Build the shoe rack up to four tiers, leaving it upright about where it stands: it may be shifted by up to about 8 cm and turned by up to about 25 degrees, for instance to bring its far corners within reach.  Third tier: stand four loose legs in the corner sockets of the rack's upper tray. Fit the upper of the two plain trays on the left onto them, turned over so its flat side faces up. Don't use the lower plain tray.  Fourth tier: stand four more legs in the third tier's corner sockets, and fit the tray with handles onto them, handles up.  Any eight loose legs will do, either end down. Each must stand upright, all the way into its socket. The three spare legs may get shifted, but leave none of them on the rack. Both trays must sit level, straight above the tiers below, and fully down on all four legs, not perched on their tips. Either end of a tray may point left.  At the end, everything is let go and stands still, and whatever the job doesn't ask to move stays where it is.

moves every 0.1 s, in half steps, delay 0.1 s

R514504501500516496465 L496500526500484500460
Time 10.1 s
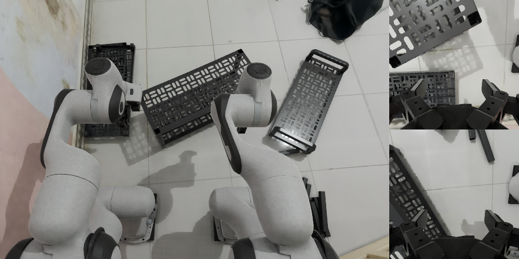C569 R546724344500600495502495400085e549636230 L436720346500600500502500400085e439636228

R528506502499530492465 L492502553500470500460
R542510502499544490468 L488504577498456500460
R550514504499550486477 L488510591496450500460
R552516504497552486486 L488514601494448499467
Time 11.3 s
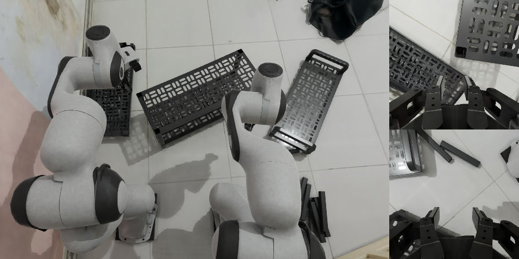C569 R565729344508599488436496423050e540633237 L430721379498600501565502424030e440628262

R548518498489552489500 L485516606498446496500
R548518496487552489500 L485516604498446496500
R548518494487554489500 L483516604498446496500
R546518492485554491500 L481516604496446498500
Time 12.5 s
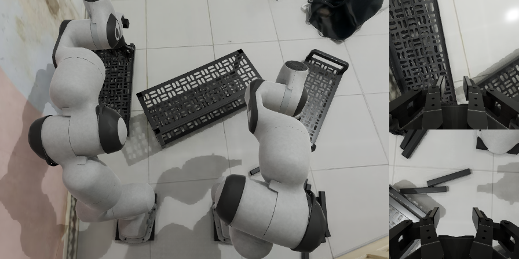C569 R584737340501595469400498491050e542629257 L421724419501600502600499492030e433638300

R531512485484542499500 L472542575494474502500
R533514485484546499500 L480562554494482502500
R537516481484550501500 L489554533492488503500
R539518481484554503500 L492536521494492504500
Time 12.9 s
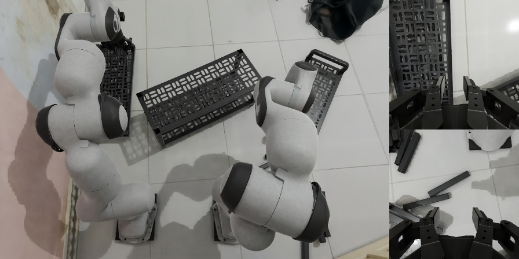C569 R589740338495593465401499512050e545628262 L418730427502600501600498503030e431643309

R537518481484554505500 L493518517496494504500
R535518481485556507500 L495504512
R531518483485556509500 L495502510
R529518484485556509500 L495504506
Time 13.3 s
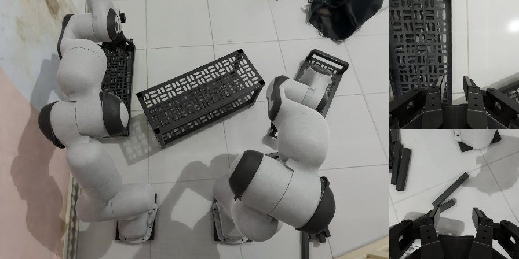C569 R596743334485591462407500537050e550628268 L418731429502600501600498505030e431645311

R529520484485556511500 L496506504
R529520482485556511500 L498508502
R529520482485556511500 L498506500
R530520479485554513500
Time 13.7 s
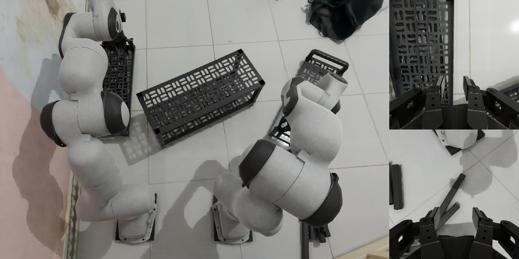C569 R601746331472589464421499561050e555629272 L417732430500600500600500506030e431645312

R532520477487554513500
R536522475487554513500
R536524473487552513500
R532524473489546513500
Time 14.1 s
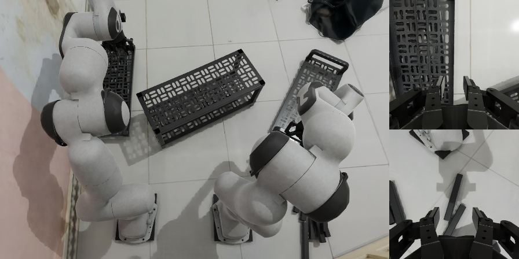C569 R607749326459586469439500579050e560630275 L417732430500600499600500506030e431646313

R526522478491540513500
R509522485493528511500
R497520492495518508500
R488520497495510506500
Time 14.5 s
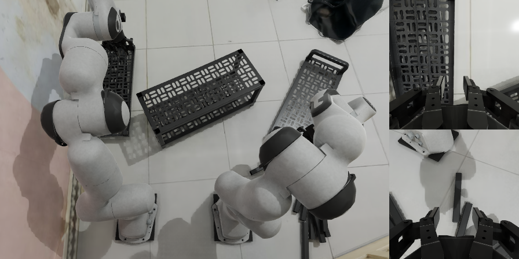C569 R611753322452583474452500587050e565631277 L417732430500600499600500506030e431646313

R486518499496508504500
R486520499498508504500
R484520497498506502500
R484522495498506502500
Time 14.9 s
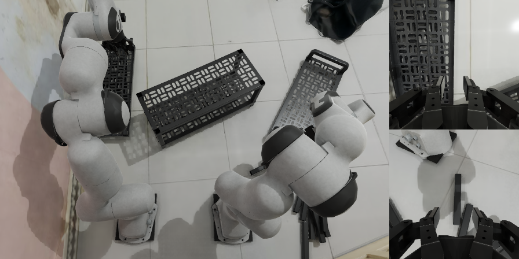C569 R610755322450582473453500588050e566631279 L417732430500600499600500506030e431646313

R486520495498506502500
R488516499500506502500
R490512501
R492508501
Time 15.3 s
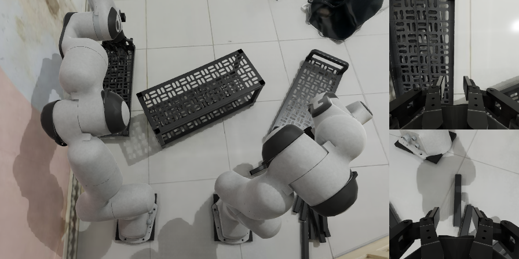C569 R609757322450582473453500588050e566631279 L417732430500600499600500506030e431646313

R492508501
R492506501
R494506499
R496504498
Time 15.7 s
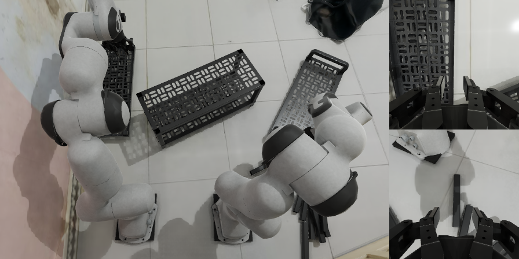C569 R608757322449582474455500589050e566631279 L417732430500600499600500506030e431646313

hold
hold
hold
hold
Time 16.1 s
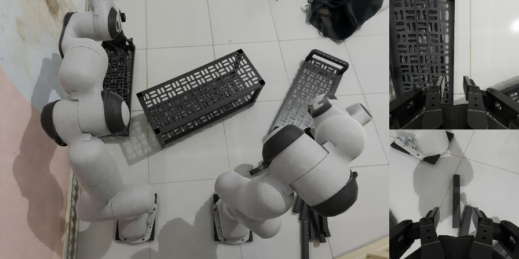C569 R608758321448582475456500590050e566631279 L417732429500600499600500506030e431646313

hold
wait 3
L500530502
L500560502
L500584504
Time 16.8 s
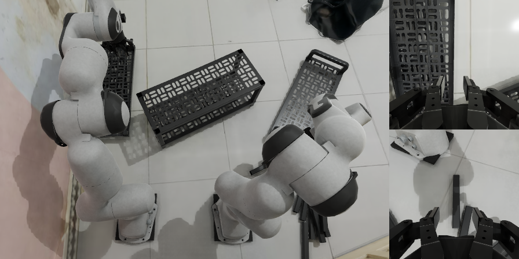C569 R608758322448582475455500589050e566631279 L417734428500600499600500506030e431646313

L499600508
L497608512
L497606514
L495606514
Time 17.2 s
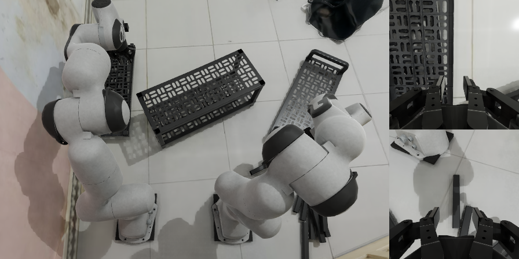C569 R608758322448582475455500590050e566631279 L418748427500600498600500505030e431648315

L495604514
L495602516
L493602517
L493596517
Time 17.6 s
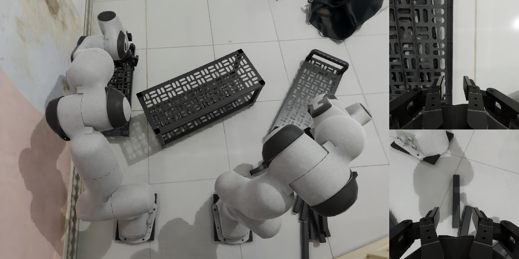C569 R608758322448582475455500590050e566631279 L418764427501600498600499505030e430652320

L491586517
L491566517
L492556519
L492546519
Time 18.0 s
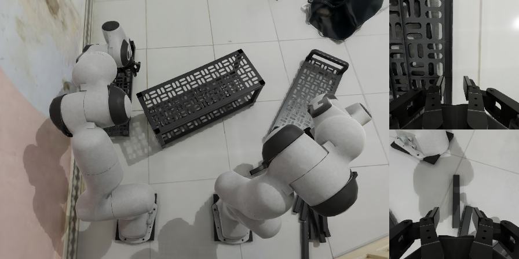C569 R608758322448582475455500590050e566631279 L418772427501600498600499506030e429655322

L492542519
L494540519
L493538517
L493530517
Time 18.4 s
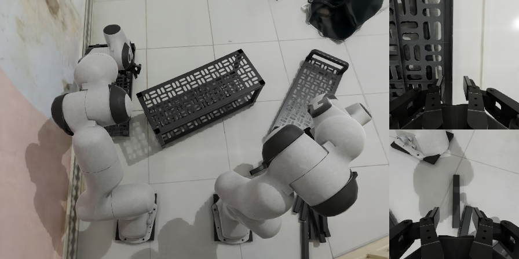C569 R608758322448582475455500590050e566631279 L418777427501600498600499506030e429657324

L493528517
L493528517
L491530517
L491530517
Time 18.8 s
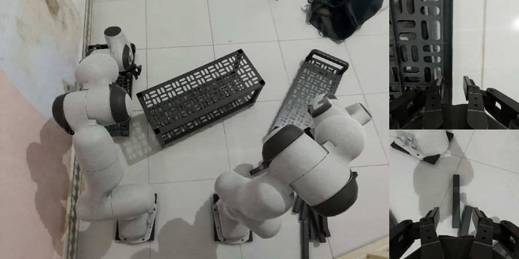C569 R608757322448582475455500590050e566631279 L418779427501600498600499506030e429658325

L491526517
L493520517
L493516517
L494514519
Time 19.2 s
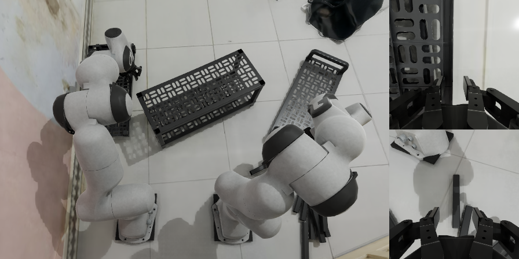C569 R608757322449582475455500590050e566631279 L418780427501600498600499506030e429659326

L495512516504502502470
L497510514502502502470
L497504510502502500474
L499500508500502500483
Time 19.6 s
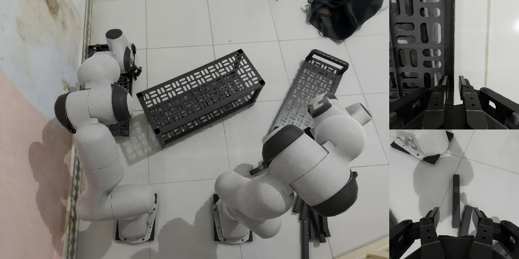C569 R608757322449582475455500590050e566631279 L417782428500600500600500505008e429660326

L498498504500500500492
hold
hold
hold
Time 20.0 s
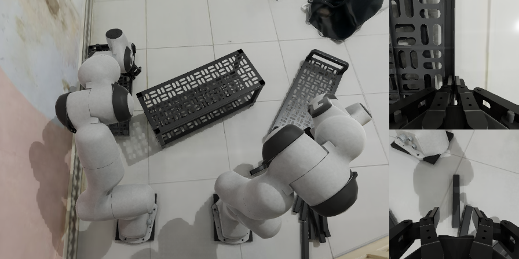C569 R608757322449582475455500590050e566631279 L417782429500600500600500505003e430660327

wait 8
L502486498
L502472498
L502458498
L502446496
L503424494
L505408492
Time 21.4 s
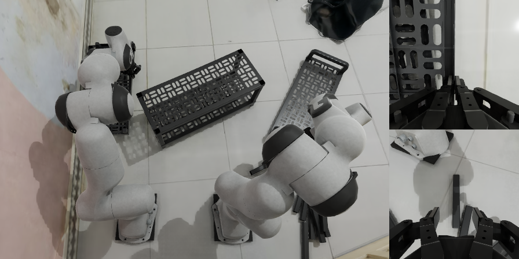C569 R608757322449582475455500590050e566631279 L417778430500600499600500505004e430659326

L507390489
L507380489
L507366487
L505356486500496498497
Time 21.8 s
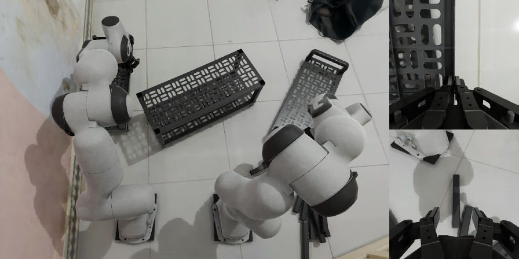C569 R608757322449582475455500590050e566631279 L417763431499600499600501505004e431654321

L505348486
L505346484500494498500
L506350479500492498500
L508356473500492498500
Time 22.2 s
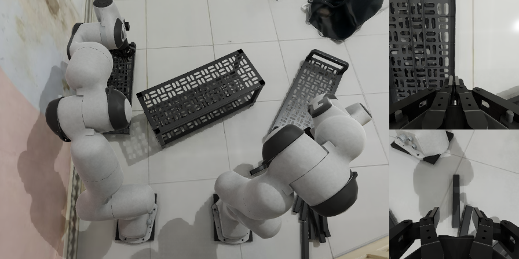C569 R608757322449582475455500590050e566631279 L417739431499600499600501505001e432648316

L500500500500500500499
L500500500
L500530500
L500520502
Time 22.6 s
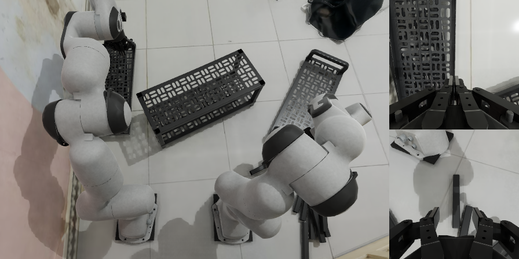C569 R608757322449582475455500590050e566631279 L417733430499600499600502505001e432646313

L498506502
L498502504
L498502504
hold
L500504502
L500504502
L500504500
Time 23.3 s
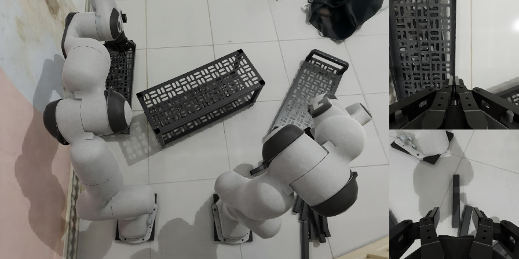C569 R608757322449582475455500590050e566631279 L417733430498600499600502505001e432646314

L502504500
L502504498
L502504498
L502502496
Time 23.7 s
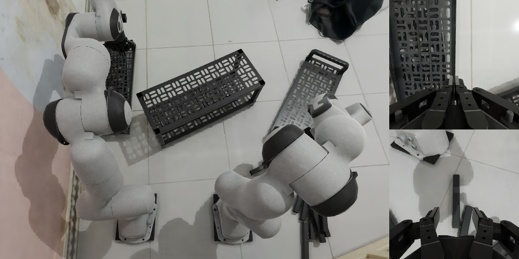C569 R608757322449582475455500590050e566631279 L417734430499600500600501505001e432646314

hold
hold
hold
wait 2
L500528500500500500529
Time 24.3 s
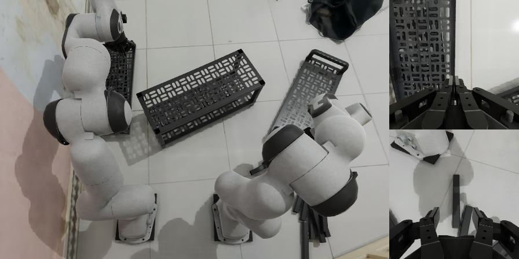C569 R608757322449582475455500590050e566631279 L417734430499600499600501505001e432646314

L500556504502500500529
L500558504500500500526
L502572506500500498517
L501570508500500498508
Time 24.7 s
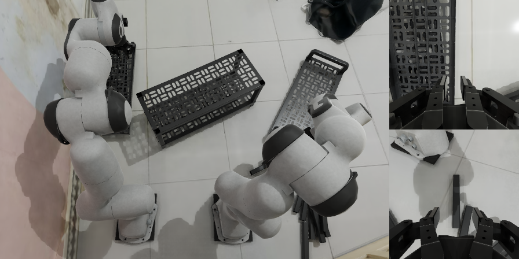C569 R608757322448582475455500590050e566631279 L417741430499600500600501505030e432647315

L501568510
L501548508
L501542508
L501534510
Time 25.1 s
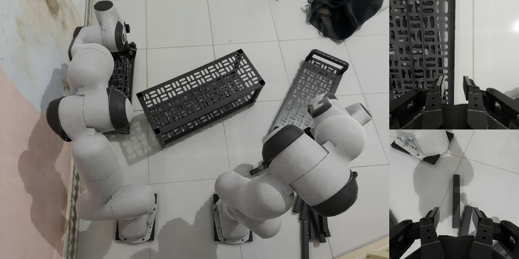C569 R608757322448582475455500589050e566631279 L417750431500600500600500505030e432649317

L501532510
L501530508
L501530508
L501528508
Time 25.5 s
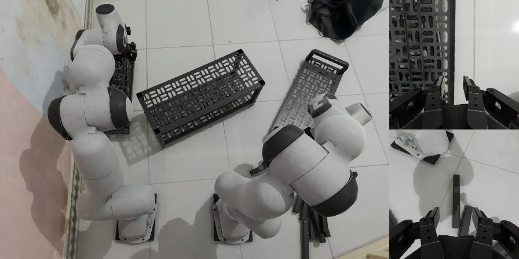C569 R608757322448582475455500589050e566631279 L417753431500600500600500505030e432651318

L501526508
L501526508502502498500
L501522508
L500516506
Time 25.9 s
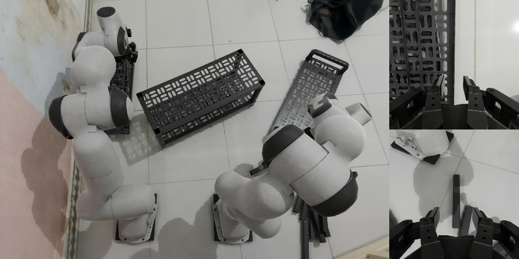C569 R608757322448582475455500589050e566631279 L417756431500600501600500505030e432652319

L500510506
L500506506
L500506506
L500506506
L500506506
L500504506
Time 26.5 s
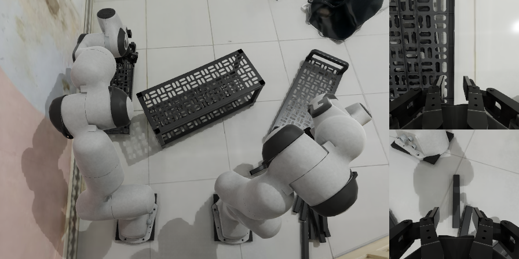C569 R608757322448582475455500589050e566631279 L417757431500600501600500504030e432652320

L500502506
L500500506
L500498506
L500498504
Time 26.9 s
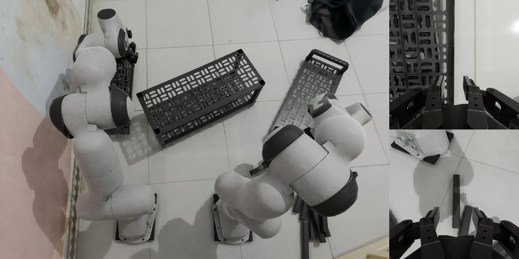C569 R608757322448582475455500589050e566631279 L417758432500600501600500504030e432652320

hold
hold
hold
hold
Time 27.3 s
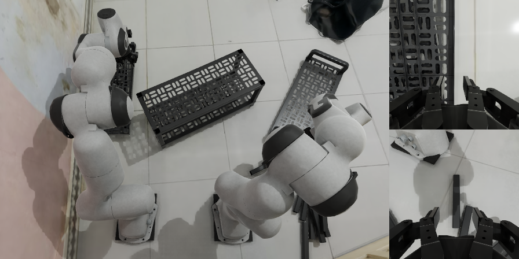C569 R608757322448582475455500589050e566631279 L417758432500600501600500504030e431653321

hold
L502528498
L502558496496500500500
L502574496
L502582498
L502576500
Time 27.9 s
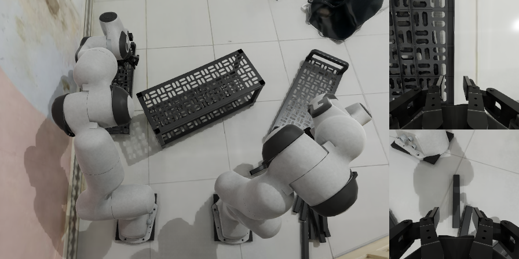C569 R608757322448582475455500589050e566631279 L417766431500600499600500504030e431656323

L502564500
L502544500
L502534500
L502526500
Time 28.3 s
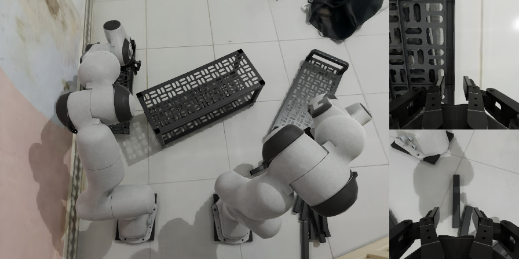C569 R608757322448582475455500589050e566631279 L417775431500600498600500504030e431659326

L502522500
L502522500
L502518498
L502518498
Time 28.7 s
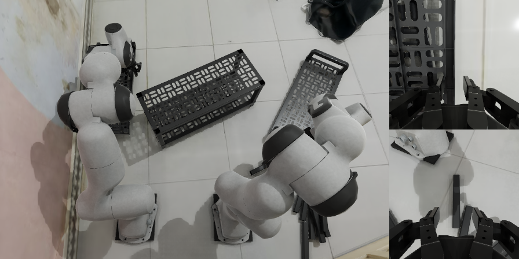C569 R608757322448582475455500589050e566631279 L417779432500600499600500504030e431661327

L502518498
L502518498
L502514498
L502508500
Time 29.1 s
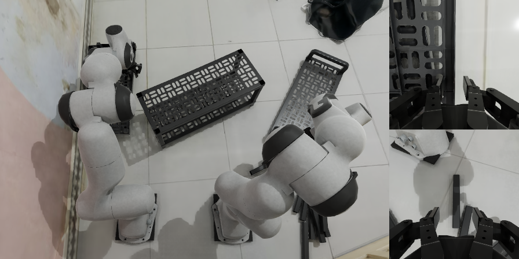C569 R608757322448582475455500589050e566631279 L417781431500600499600500504030e431662328

L502504500
hold
L502500500500500500470
L502500500500500500470
